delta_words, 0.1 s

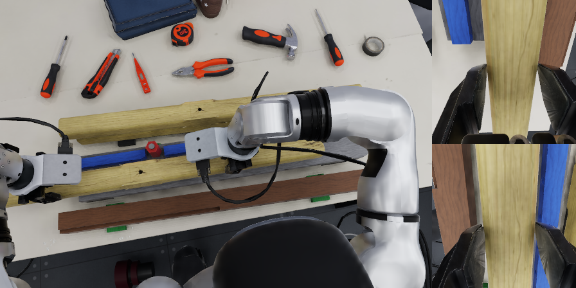R 23 562 148, -19 98 -3, -16 0 99, 43. L -301 559 95, 7 100 1, 16 0 -99, 43. Camera 682, 0 95 30, 100 0 0

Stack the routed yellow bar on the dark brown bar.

R right 46 down 2 near 22 tipnear 1 tipright 2 close 43 L right 47 down 4 near 17 tipnear 1 cw 1 tipright 1 close 43
